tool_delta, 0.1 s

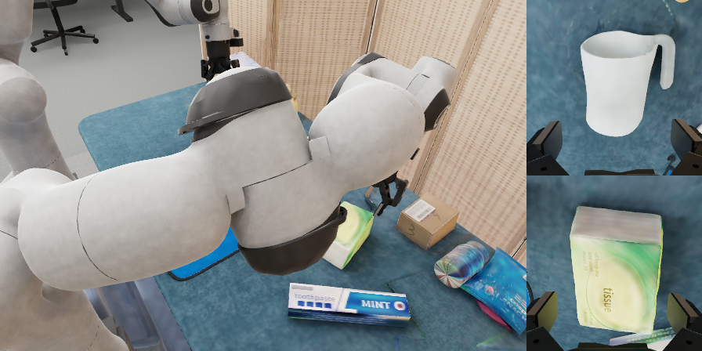R 220 587 590, -36 91 -21, 76 15 -63, 85. L -134 573 1101, 6 96 -29, 85 -20 -48, 84. Camera 698, 0 65 76, 100 0 0

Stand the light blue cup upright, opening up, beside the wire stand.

R518504501500503499500 L503502511496498501501
